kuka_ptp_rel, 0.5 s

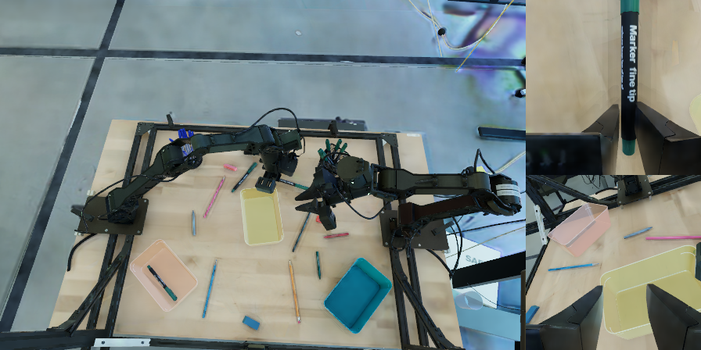R joints -7 63 40 -6 -15 12, 3 -105 216, -14 87 -48, 95 -2 -31, 28. L joints 22 142 124 -61 10 39, 158 -44 42, -10 -23 -97, -95 32 2, 10. Camera -298 -6 1039, 42 1 -91, 5 -100 1

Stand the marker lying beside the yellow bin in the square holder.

R: GRIP(28.4)
L: PTP_REL {A1 0.21, A2 -4.21, A3 -1.81, A4 0.79, A5 0.43, A6 0.09}
L: GRIP(0.0)
